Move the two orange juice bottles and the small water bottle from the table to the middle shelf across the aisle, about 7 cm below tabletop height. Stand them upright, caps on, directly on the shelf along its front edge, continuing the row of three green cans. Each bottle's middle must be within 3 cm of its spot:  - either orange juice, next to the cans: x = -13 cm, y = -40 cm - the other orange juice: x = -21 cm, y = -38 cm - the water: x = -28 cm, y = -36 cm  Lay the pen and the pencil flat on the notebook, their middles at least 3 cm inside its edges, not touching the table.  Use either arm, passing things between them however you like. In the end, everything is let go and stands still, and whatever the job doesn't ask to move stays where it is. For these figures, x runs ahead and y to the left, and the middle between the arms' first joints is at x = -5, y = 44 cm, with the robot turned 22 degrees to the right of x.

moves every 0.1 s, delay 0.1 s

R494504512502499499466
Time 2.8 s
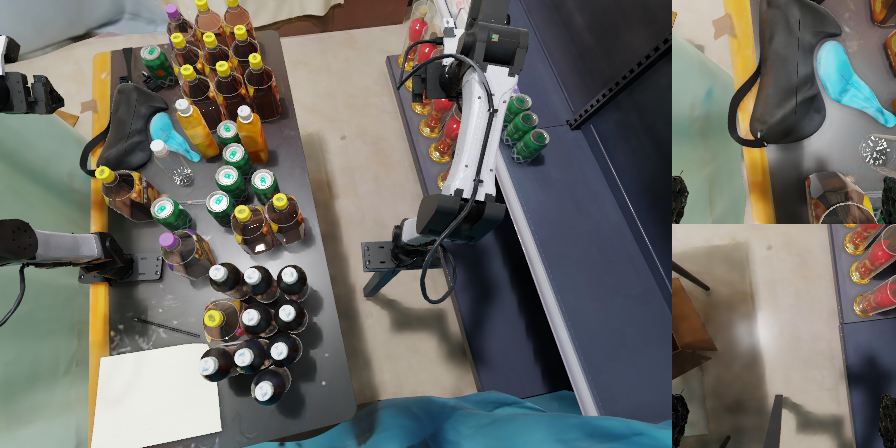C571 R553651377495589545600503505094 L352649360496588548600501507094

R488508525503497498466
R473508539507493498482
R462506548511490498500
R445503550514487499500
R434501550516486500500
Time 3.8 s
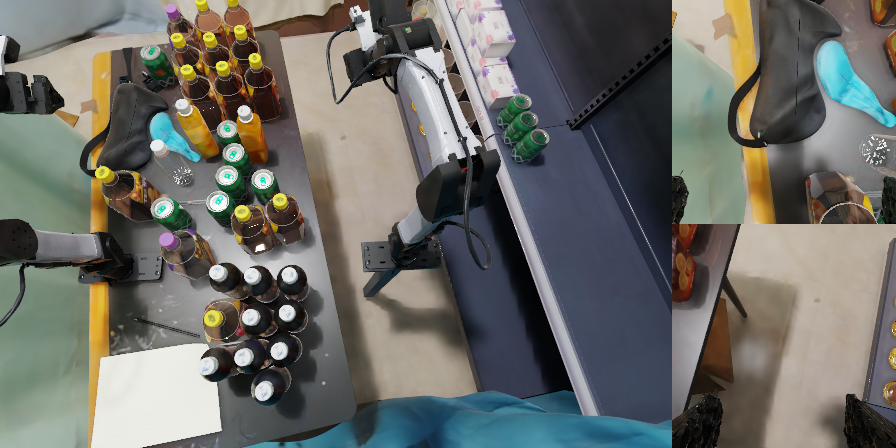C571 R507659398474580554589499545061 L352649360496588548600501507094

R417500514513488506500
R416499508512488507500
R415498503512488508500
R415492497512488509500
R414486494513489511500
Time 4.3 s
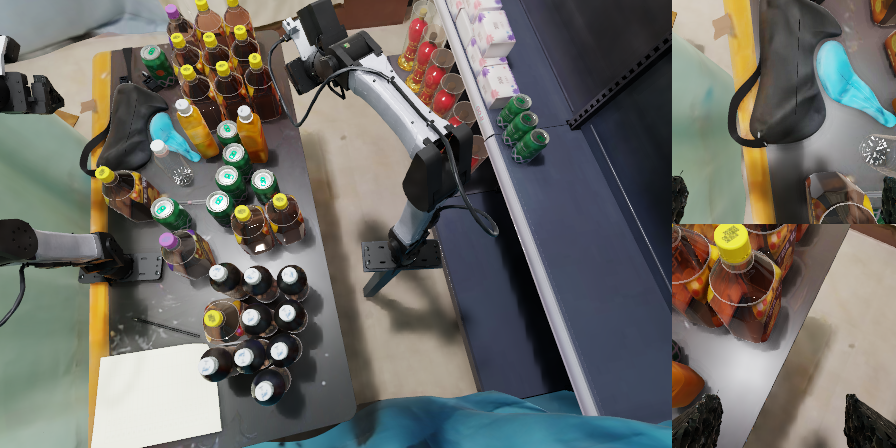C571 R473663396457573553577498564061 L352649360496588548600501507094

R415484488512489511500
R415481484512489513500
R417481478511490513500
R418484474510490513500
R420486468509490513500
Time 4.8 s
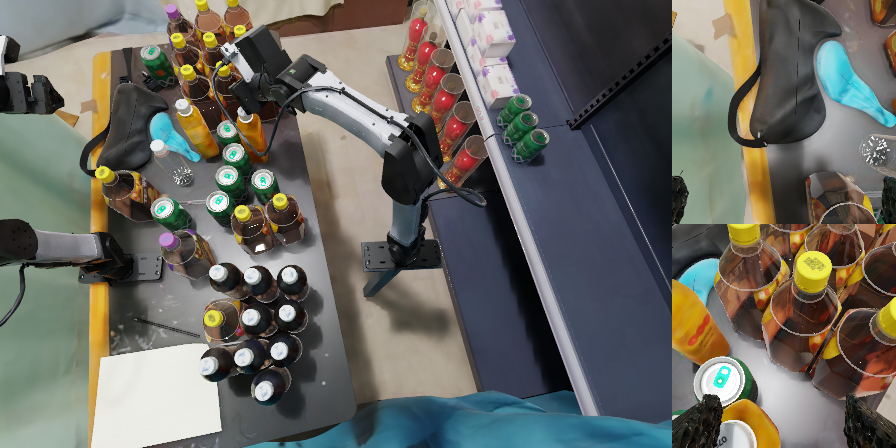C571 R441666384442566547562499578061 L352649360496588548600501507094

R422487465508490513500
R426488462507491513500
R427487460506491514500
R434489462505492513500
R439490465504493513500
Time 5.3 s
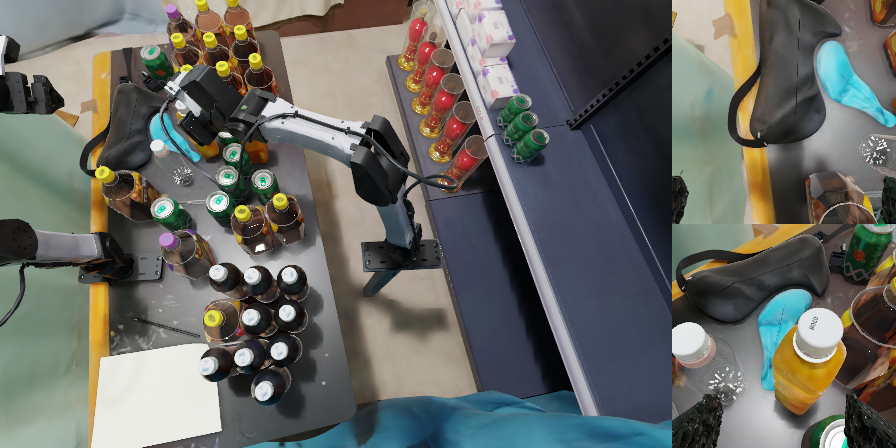C571 R414670365429559538546500589061 L352649360496588548600501507094

R449493474504495511500
R456497481503497511500
R469507494502499508500
R479516503501501505500
R487512506501502504500
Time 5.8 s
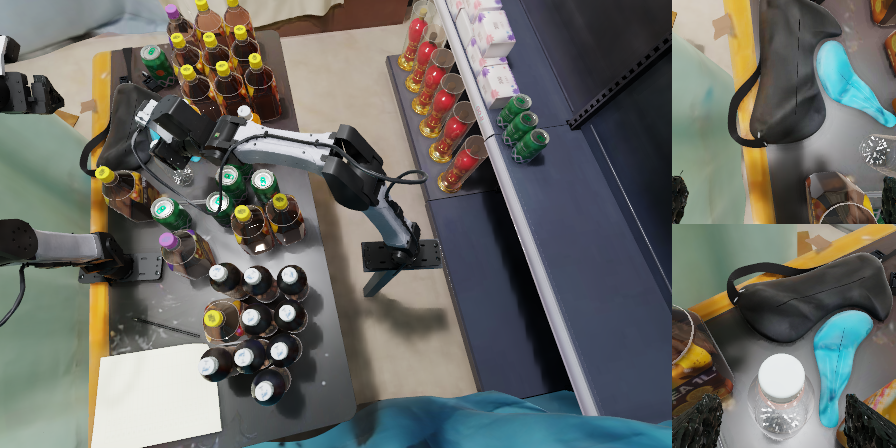C571 R401677356424556533540501592061 L352649360496588548600501507094

R491509505501502503500
R494499504501501503500
R495493504501501504500
R495493504501501504500
R495493503501501504500
R495494503501501504500
R495494503501501504500
R495494503501501503500
R495494503501501503500
R495494503501501503500
R495494503501501503500
R495494503501501503500
R495494503501501503500
R495494504501501503500
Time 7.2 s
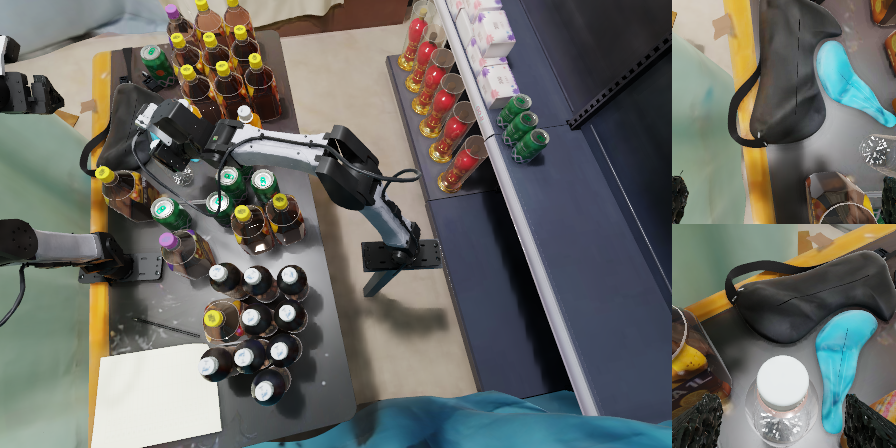C571 R400678357423555533540501592061 L352649360496588548600501507094

R496494503501501503500
R497495502
R498495502
R498497502
R499497502
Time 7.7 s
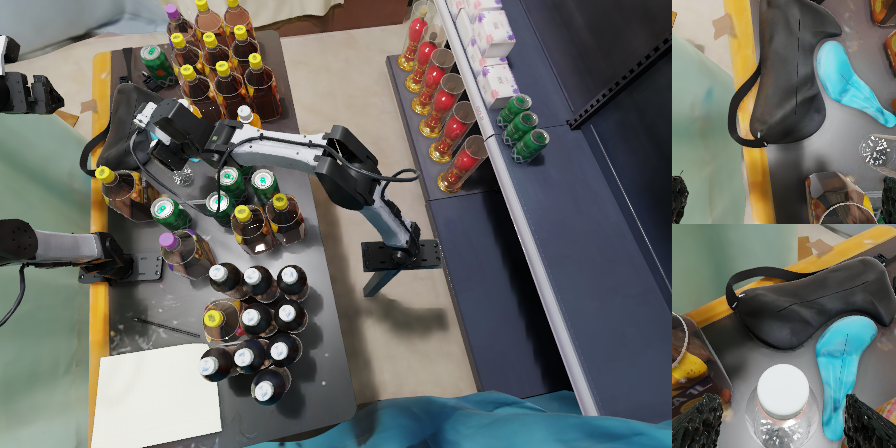C571 R399678357423554533540501592061 L352649360496588548600501507094

R499497502
R499497502
R499497501
R499498501
R499497501
R499497502
R499498502
R499498502
R499498502
R492498504501501503500
R484498507501501505500
R481505508501501504500
R483510507501501503500
R489509504
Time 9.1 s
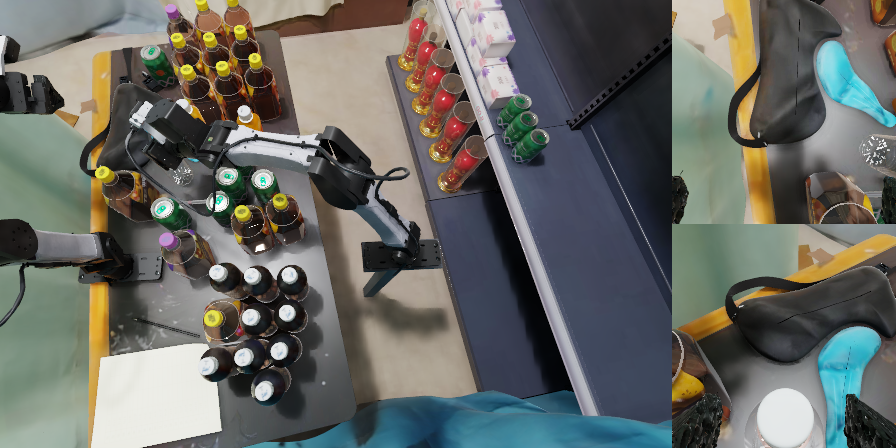C571 R394680358421551533540501592061 L352649360496588548600501507094

R491506504
R492503504
R493499504
R494501503
R494502503
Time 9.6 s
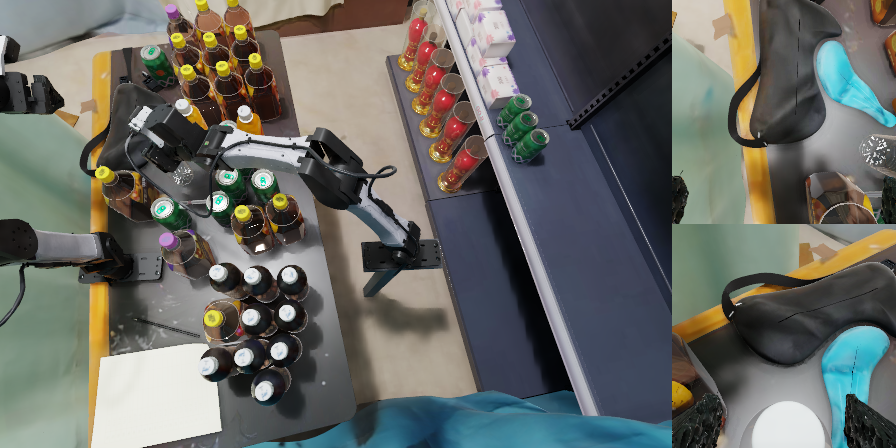C571 R392684359421551534540501592061 L352649360496588548600501507094

R495501503
R497501502500501500500
R497500502
R500500501
R504504500499500498500
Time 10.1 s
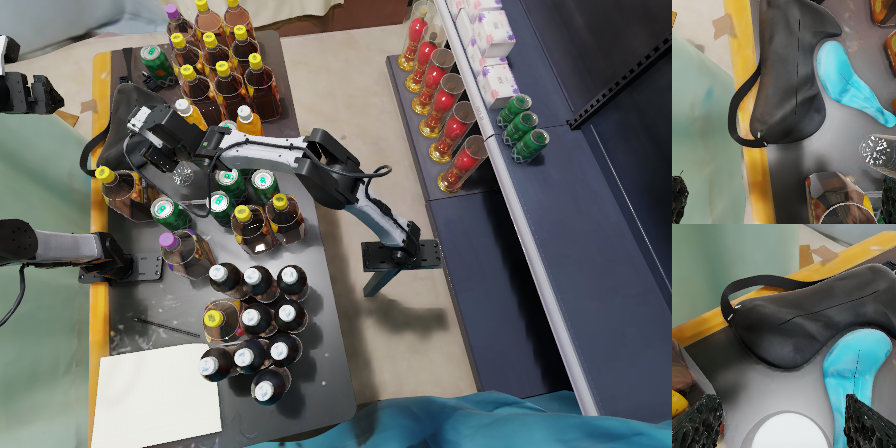C571 R390684360420550534540501592061 L352649360496588548600501507094

R506508498499500497500
R507508498499500496500
R506508497499500496500
R506508498499500497500
R506508498499500497500
R507508499499500496500
R506508498499500496500
R506508498499500497500
R506508498499500497500
R506508498499500497500
R506508498499500497500
R506508498499500496500
R506505498499500497500
R504501499
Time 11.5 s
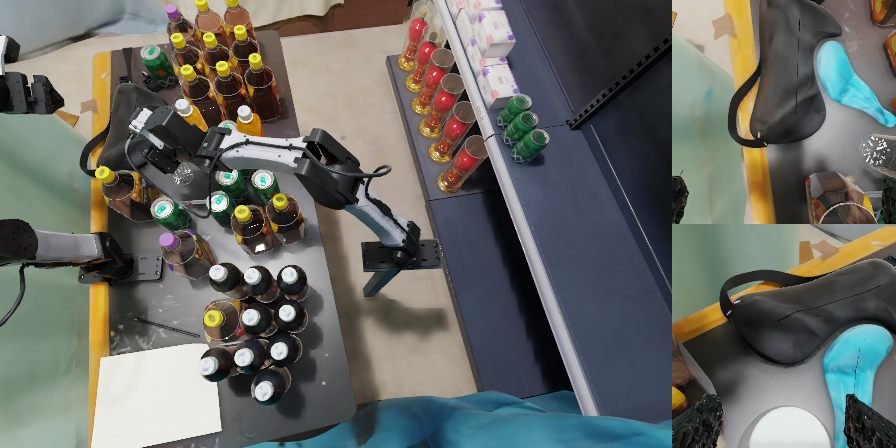C571 R391686360421552534540501592061 L352649360496588548600501507094

R504501499
R504501499
R504501498
R504501498
R504501498
R504501499
R504501499
R504501499
R504501499
R504501499499500498460
R504501499499500498460
R504500498499500498460
R503500498499500499471
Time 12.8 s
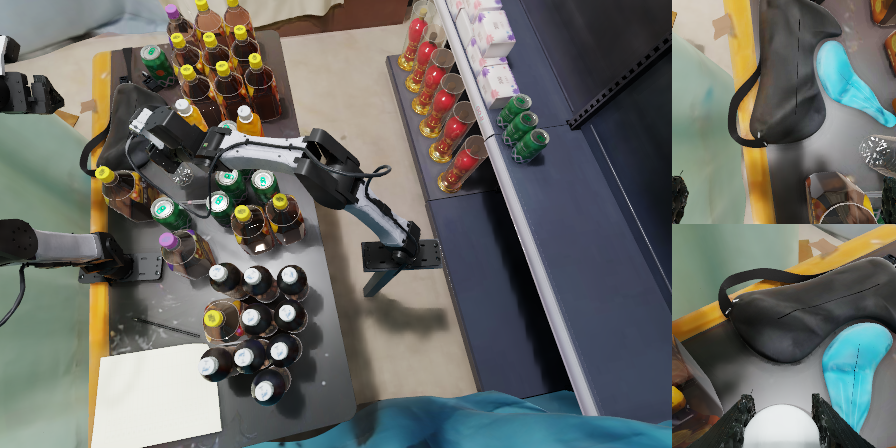C571 R391686360422552534540501592030 L352649360496588548600501507094

R503500498499500499471
R504500498499500499471
R504500499
R504500498
R504500498
R503500498
R503500498
R504500498
R504500499
R504500499
R504500498
R503500498
R503500498
R504500498
R504500498
R501479499501500502490
R499456501502500506490
R504433499502500508490
R508409497503500510490
R517388494502500513490
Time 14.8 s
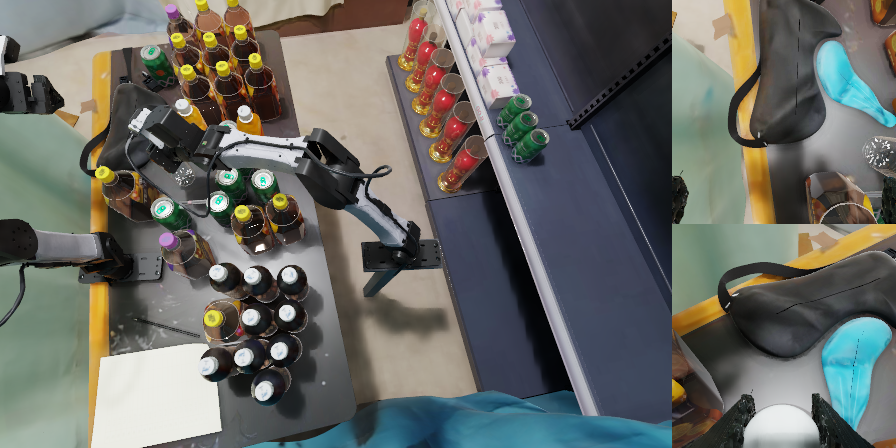C571 R392686359424557533540500592030 L352649360496588548600501507094

R525368493501501516490
R536351492501501520490
R544343492501501522490
R552350497501503522490
R557362501501504520490
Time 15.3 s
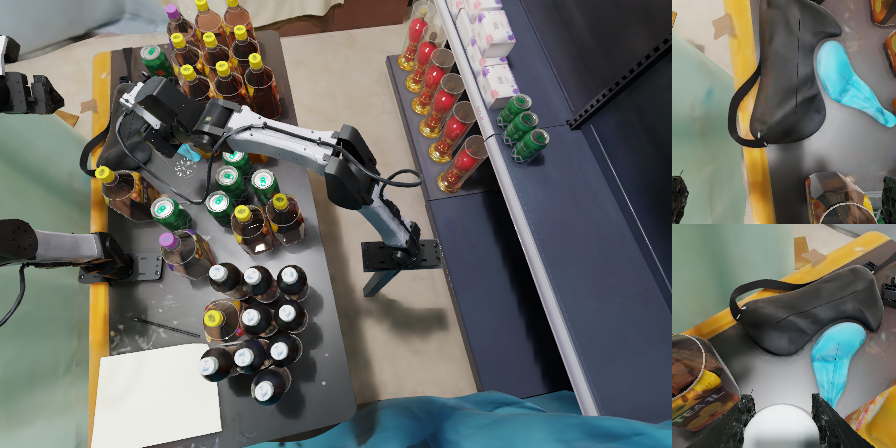C571 R403657358423554534543504590030 L352649360496588548600501507094

R561378508501505518490
R564390512502506517490
R568399519503508516490
R570402524504509516490
R572406530506511517490
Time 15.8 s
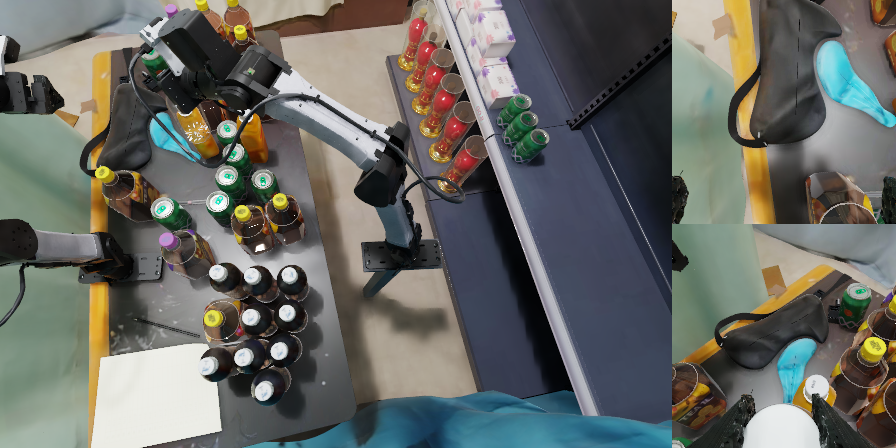C571 R425632368426551544555508583030 L352649360496588548600501507094

R573411533508512517490
R574428535509513513490
R572440537509513510490
R572449537510514509490
R571455536511514507490
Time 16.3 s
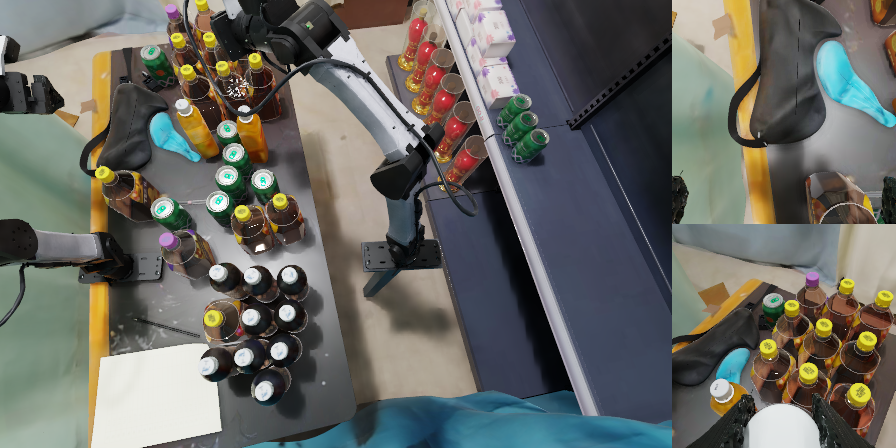C571 R451622390438549561573508567030 L352649360496588548600501507094

R572455535513514507490
R571451535516514508490
R572452533517515508490
R572451532518515508490
R571450528519515508490
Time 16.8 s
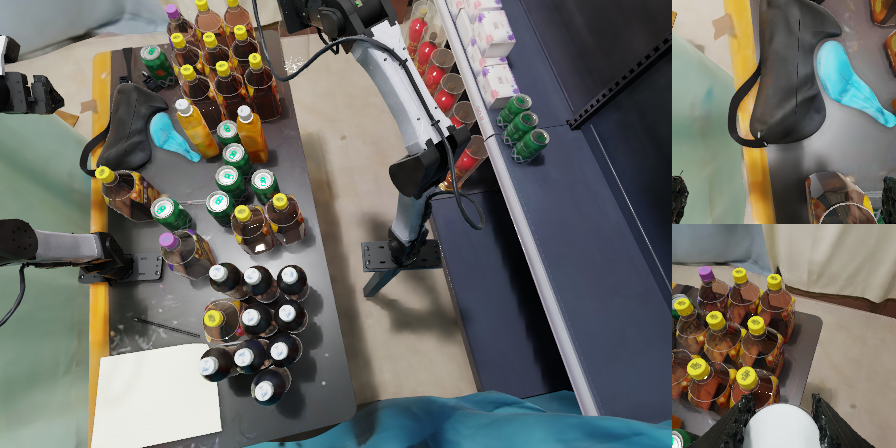C571 R482626409459553574589505546030 L352649360496588548600501507094

R571451527519514507490
R572453523519514506490
R573455520520514505490
R573458516520514504490
R572458513520514503490
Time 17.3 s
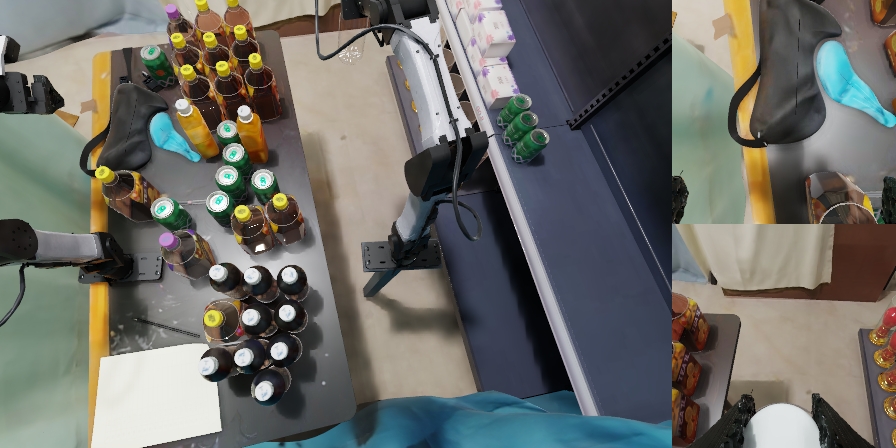C571 R515631422482554583598503519030 L352649360496588548600501507094

R572457510520514502490
R572457508521514501490
R573459503521514499490
R574459500521514498490
R574460497520513497490
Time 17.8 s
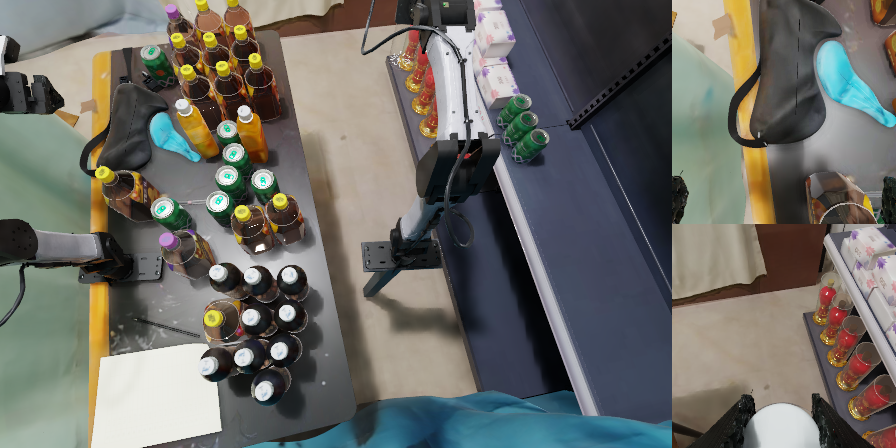C571 R549639427506555583600502492030 L352649360496588548600501507094

R573459495521514496490
R572461490521513495490
R571462487520513494490
R570461484520513493490
R570460482520514492490
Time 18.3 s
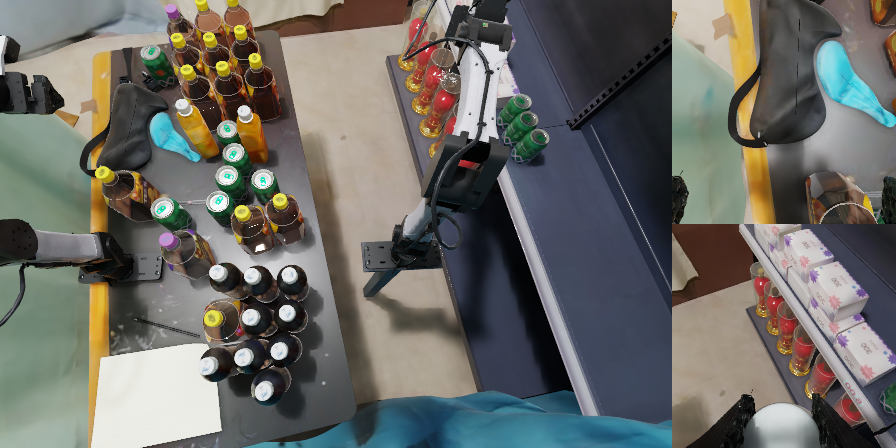C571 R583649422529556578594500465030 L352649360496588548600501507094

R567462479520513491490
R567463476519513490490
R566463472519513489490
R565463470518513488490
R563464467518513487490
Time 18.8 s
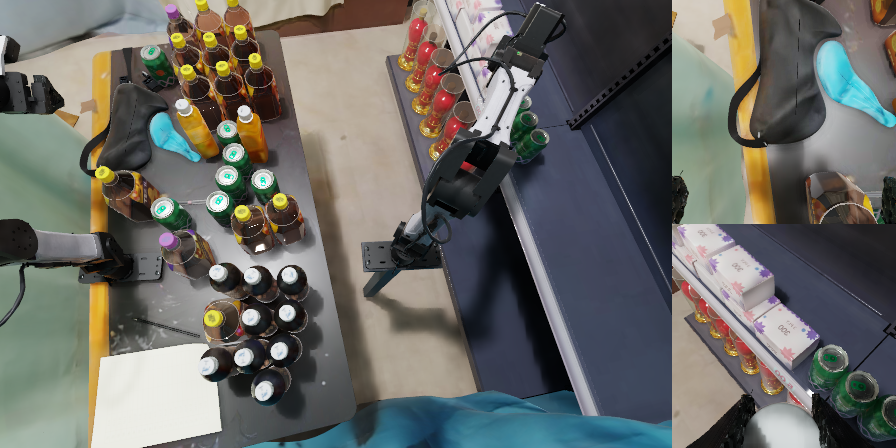C571 R613659408549556567581500441030 L352649360496588548600501507094

R562465466517513486490
R561469464516513486490
R561473463514513486490
R559477461513513486490
R558482460512513486490
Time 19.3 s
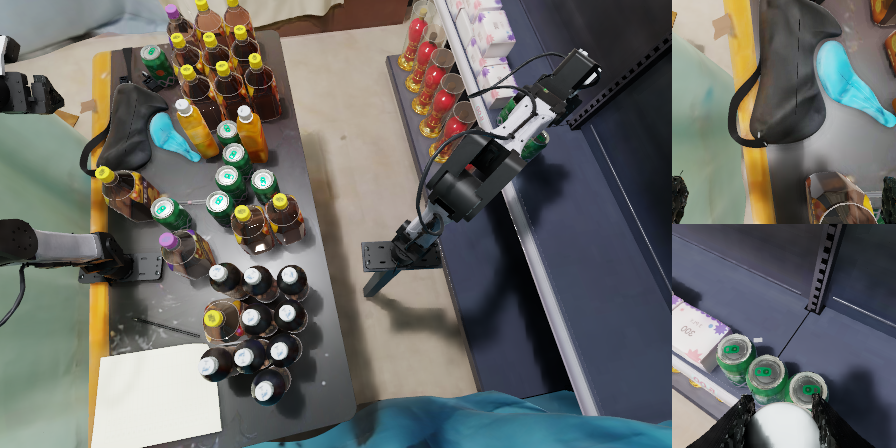C571 R639669387565555552563500422030 L352649360496588548600501507094

R556485458511513486490
R555488456510513486490
R553489452510513486490
R551488449510513485490
R548488447509513484490
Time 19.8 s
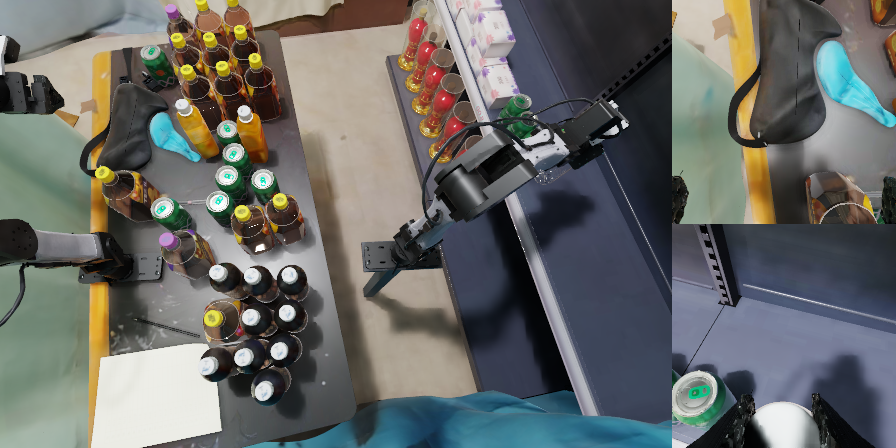C571 R657681362576555534541500409030 L352649360496588548600501507094

R546489447509513483490
R541489452508512483490
R537490457508510483490
R529492473507505483490
R523494486506502483490
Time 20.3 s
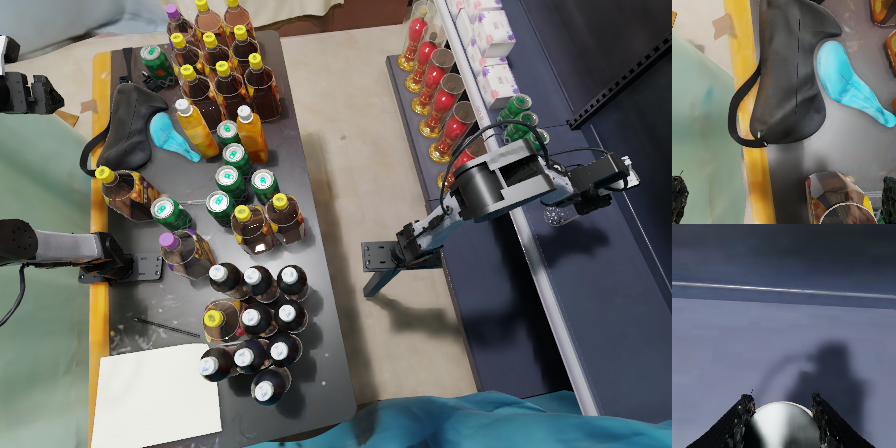C571 R668695337582554517520500402030 L352649360496588548600501507094

R517492500505498484490
R515489506505496485490
R515481509505496485490
R514480510504496486490
R509487508503496491490
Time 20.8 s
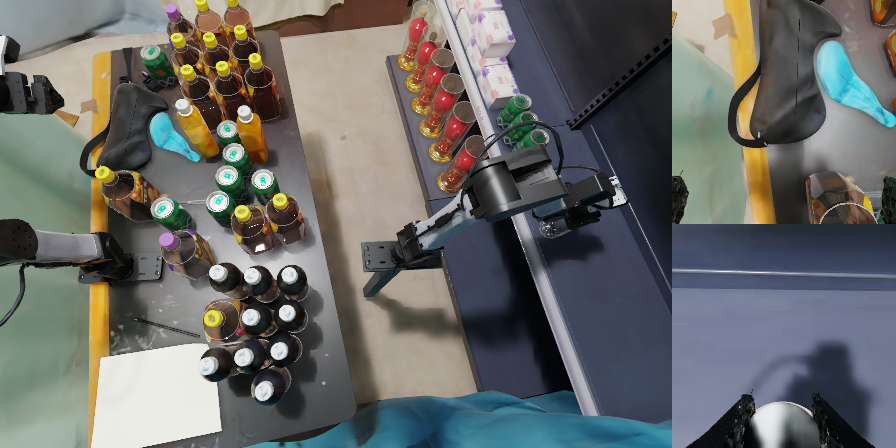C571 R669703335584552516519500402030 L352649360496588548600501507094

R504496506502496496490
R501498506501497498490
R500499505501498500490
R500499505
R500499504
R500499504
R500499504
R500499504
R500499504
R500499504
R500499503
R501499503
R501499503
R500499503
R501499503
R501499503
R501499503
R493497501500498502533
R485496499499498505533
R477488498499498506528
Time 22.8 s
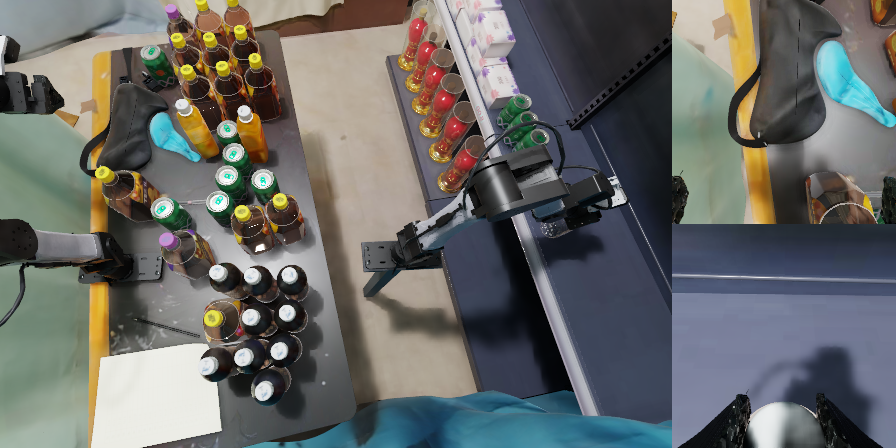C571 R669704335583553516519500402061 L352649360496588548600501507094

R470478497499499506500
R471463509500496503500
R473458521500493501500
R472464546499487501500
R472467565499482501500
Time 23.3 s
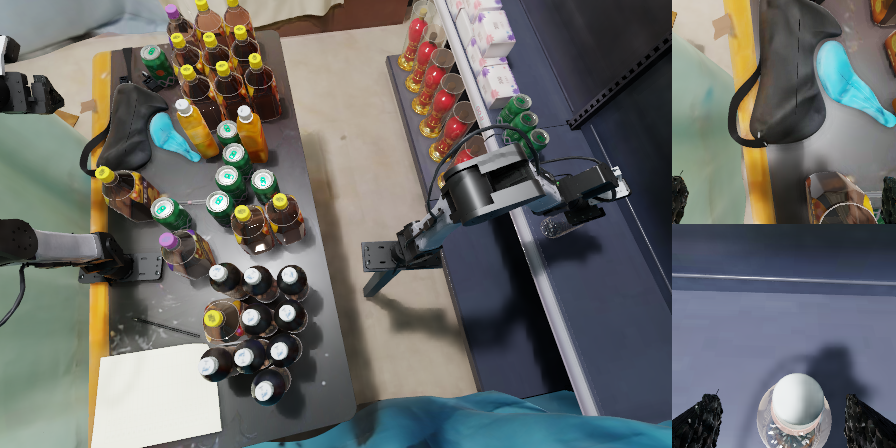C571 R660692340581554521524501403061 L352649360496588548600501507094

R468471574499479501500
R462473575499478502500
R456476571499478502500
R452475569499478502500
R448476566499478502500
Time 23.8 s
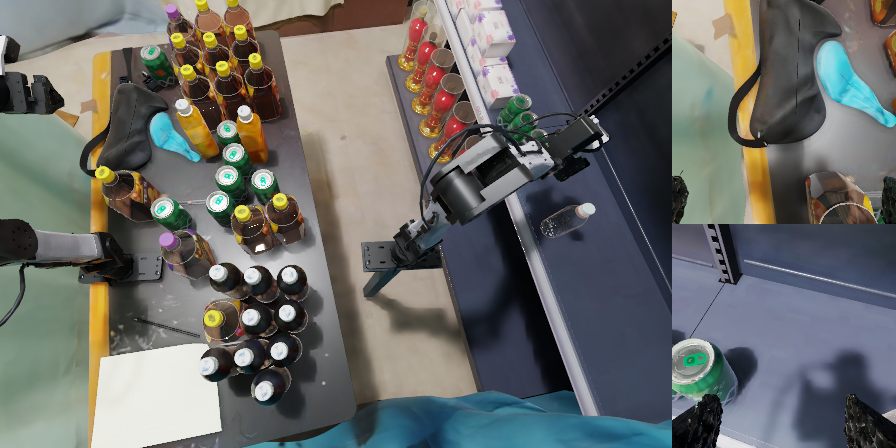C571 R645687371570557543552501414061 L352649360496588548600501507094

R444475564499478501500
R440475559499477501500
R437475556499477501500
R434475551498477501500
R431476548498477501500
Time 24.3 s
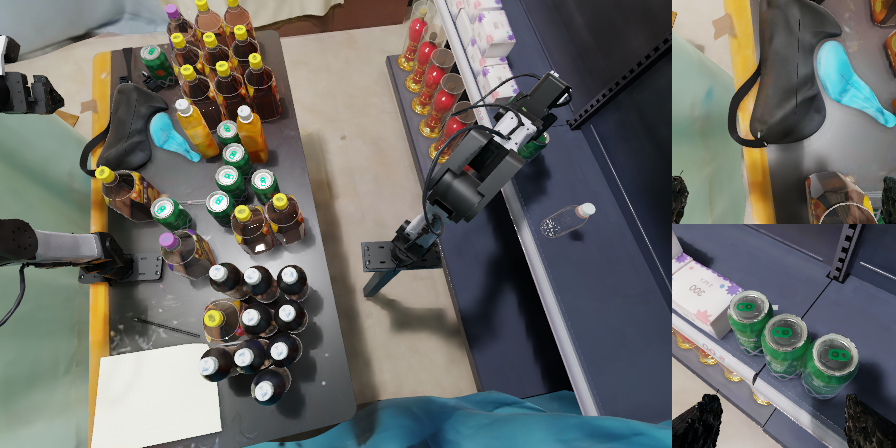C571 R622682397552561560575502434061 L352649360496588548600501507094

R428480543497477501500
R426484539496477501500
R424487535495477501500
R423489532494477501500
R421491527494477501500
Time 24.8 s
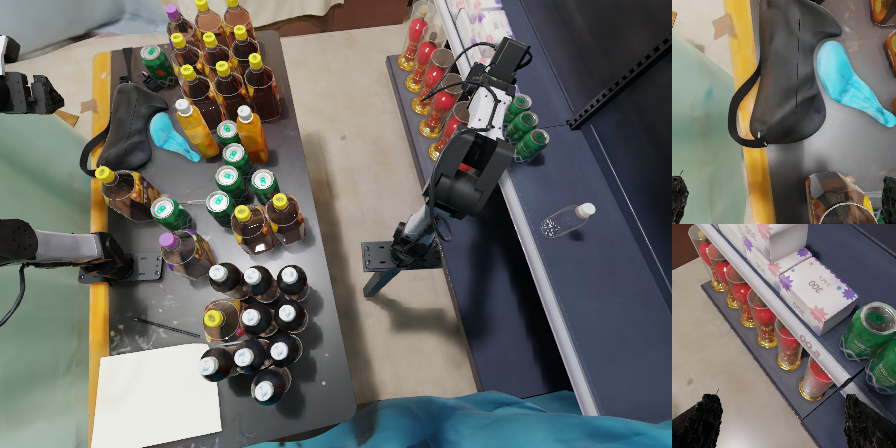C571 R592677415530563571591502459061 L352649360496588548600501507094

R420494522493478501500
R419496516492478500500
R417495512493477500500
R418493506493478499500
R418493502494478499500
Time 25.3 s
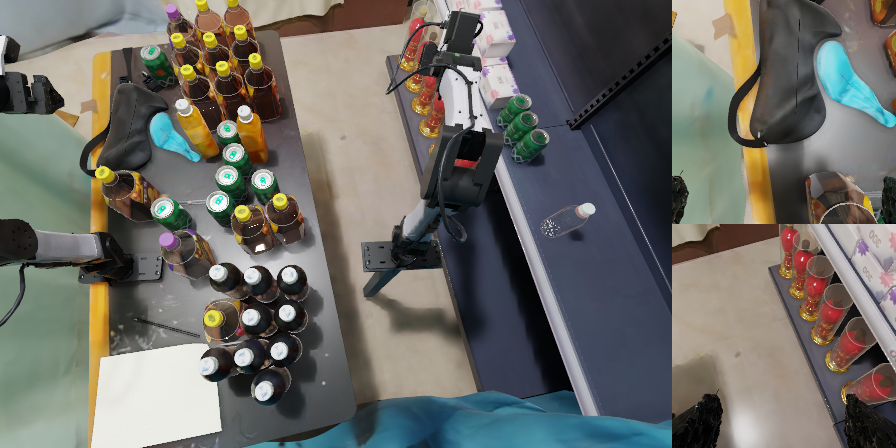C571 R559673423508567574599502488061 L352649360496588548600501507094

R418493496494478499500
R418494492493478498500
R419494487493477498500
R419493483494477498500
R421494476494477497500
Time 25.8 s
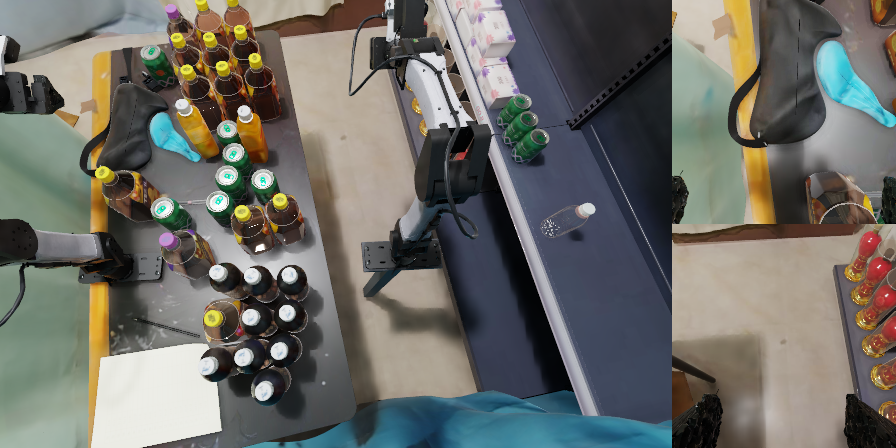C571 R524669422486569571599502517061 L352649360496588548600501507094

R422494472494478497500
R423494467494477497500
R426494464494478496500
R429494458494478496500
R431494455494478496500
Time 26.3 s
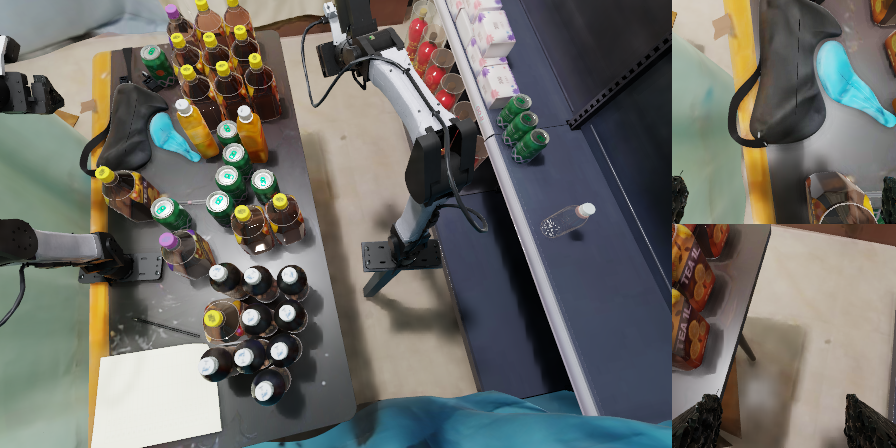C571 R492665410467572561589502545061 L352649360496588548600501507094

R435495450495478495500
R437495447495478495500
R442496444495478495500
R445495443496478495500
R454496446497480495500
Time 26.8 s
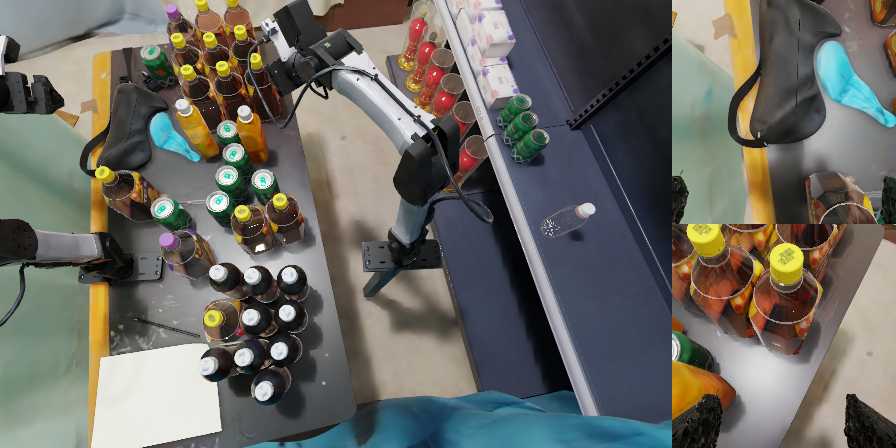C571 R464661390453575547573502569061 L352649360496588548600501507094

R459497450498482496500
R466500460499486497500
R470503469500488498500
R479515485501493499500
R486523499501496499500
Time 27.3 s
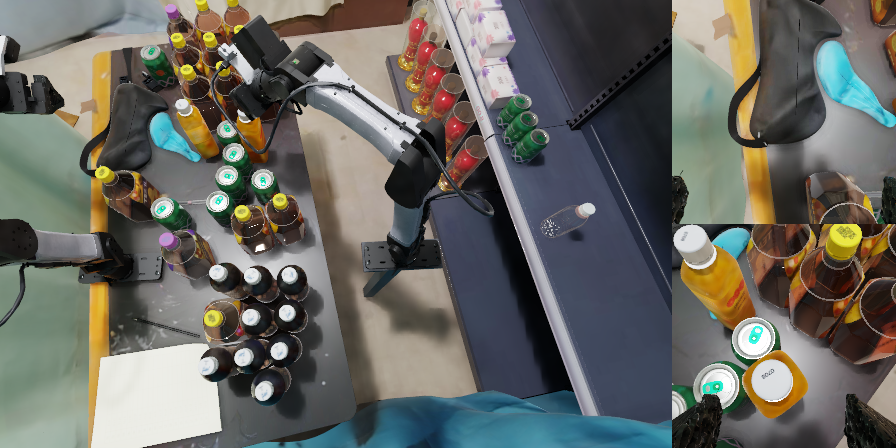C571 R450661375447576538560502580061 L352649360496588548600501507094

R493524503
R496521502500499498500
R499508502
R500498503502500500500
R500498503
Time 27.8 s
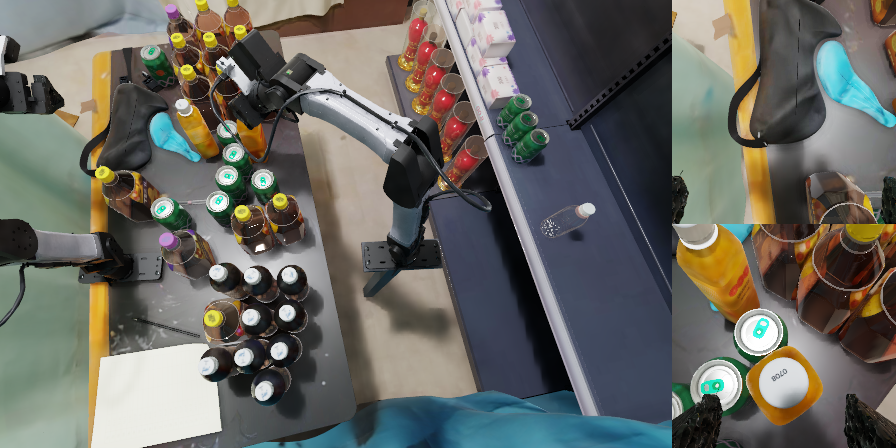C571 R449667376448577537560502580061 L352649360496588548600501507094

R500498503
R500498503
R500498502
R500498502
R500498502
R500498502
R500498502
R500498502
R500498502
R500498501
R500498501
R500498501
R495509506
R489520509
R487527510502500499500
R486533509
R489528507
R491521506
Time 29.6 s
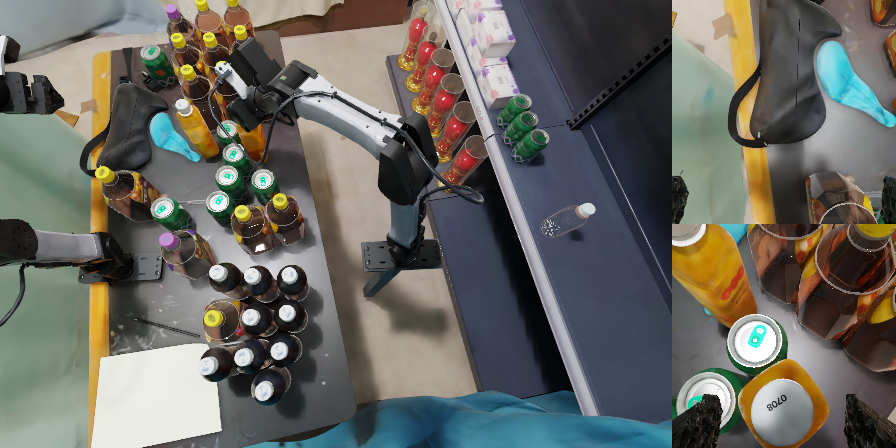C571 R446675378448577537560502580061 L352649360496588548600501507094

R494513504
R495512503501500499500
R495513502
R497514500500500497500
R498514499500500496500
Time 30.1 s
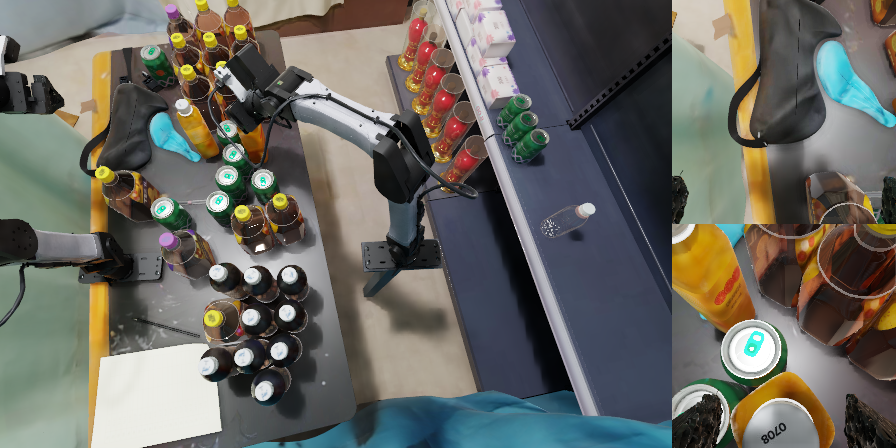C571 R444677379447576538560502580061 L352649360496588548600501507094

R500506498500500498500
R501497497
R501497497
R501497497
R501497497
R501497497
R501497497
R501497497
R501497498
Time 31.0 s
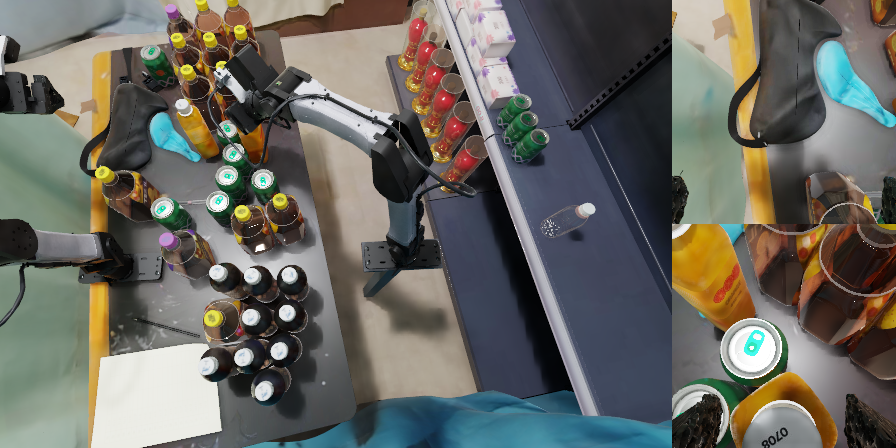C571 R444677379447576537559502580061 L352649360496588548600501507094

R502499500
R502500501
R502500501
R502499501
hold
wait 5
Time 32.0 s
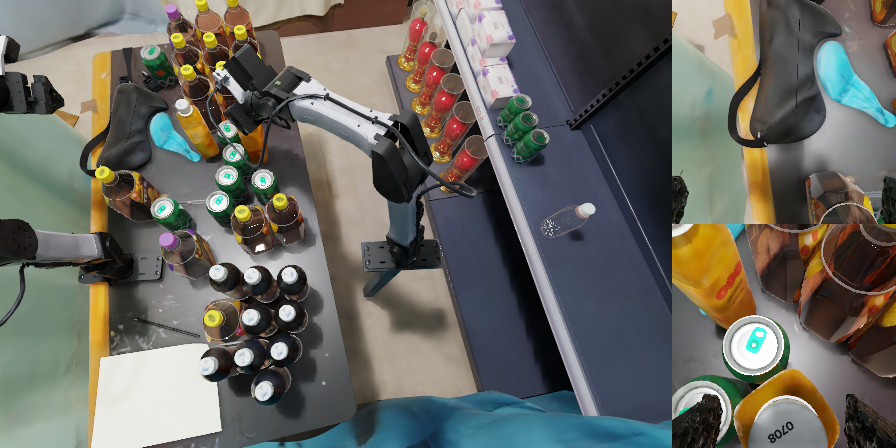C571 R444677379448577537559501580061 L352649360496588548600501507094

R500499501501500501460
R500499501501500501460
R500499501501500501460
R500499500500499501472
R500499500500499501472
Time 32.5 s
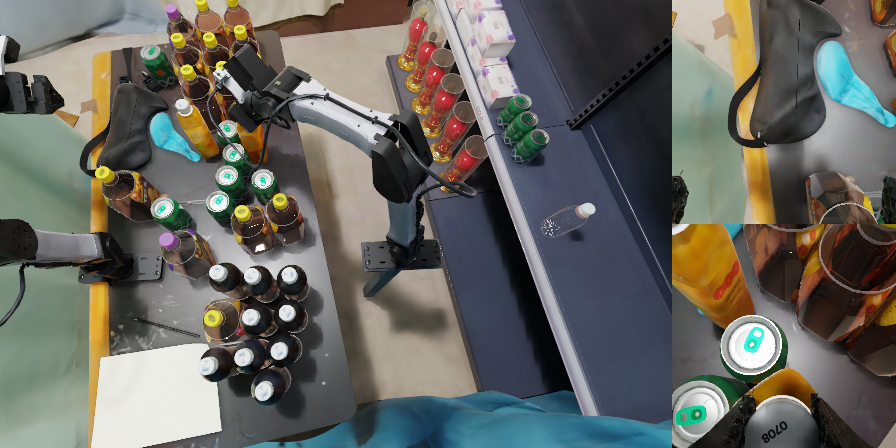C571 R444677379449577538560501580029 L352649360496588548600501507094

R500499500500499501472
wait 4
R502478501503500504490
R505457503505500506490
R510440501506499508490
R513425499506497510490
R520414509508501512490
R525408516510503514490
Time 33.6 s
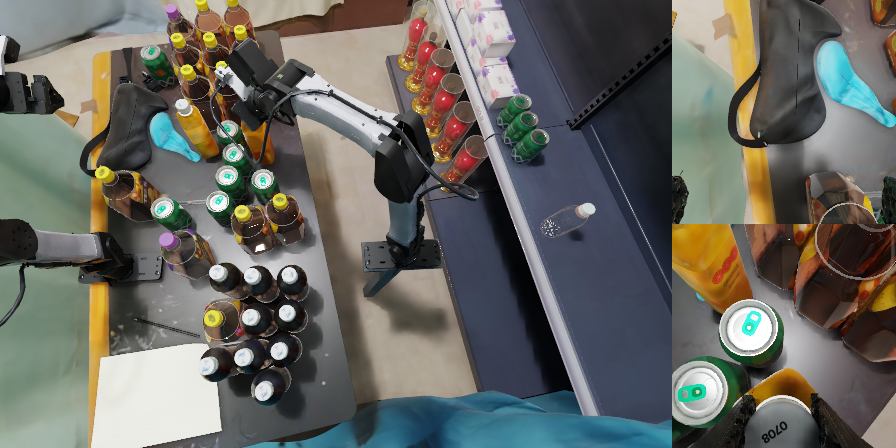C571 R449672378451580536559500581029 L352649360496588548600501507094

R537419533511510514490
R548435545510515513490
R560454553508521510490
R565465555507523508490
R568469550508524507490
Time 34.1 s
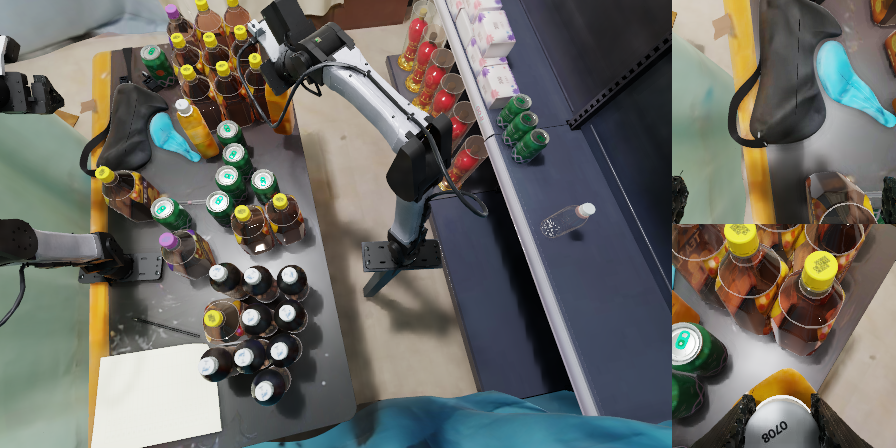C571 R470660396457577548575500566029 L352649360496588548600501507094

R571472545508525506490
R574471539509525506490
R576470537510526506490
R578469533510526505490
R579467531511526505490
